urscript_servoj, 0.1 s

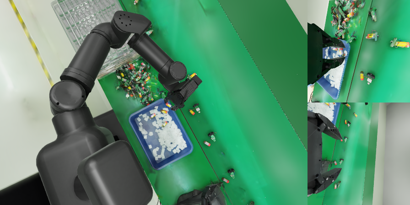R joints 25 -12 -32 -156 -2 72 43, 371 -332 234, 78 22 -59, 27 -96 0, 108. L joints 115 134 88 -105 167 10 76, 313 118 74, -25 -10 -96, 37 -93 0, 39. Camera 207 89 1047, 3 7 -100, 93 -38 0
servoj([0.4369, -0.2098, -0.5531, -2.7166, -0.0421, 1.2610, 0.7510]) # right
rq_move(0) # right
servoj([1.9988, 2.3380, 1.5299, -1.8340, 2.9225, 0.1770, 1.3264]) # left
rq_move(163) # left

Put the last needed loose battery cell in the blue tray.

servoj([2.0500, 2.3733, 1.4959, -2.0199, 2.8649, -0.0114, 1.3439]) # left
rq_move(255) # left
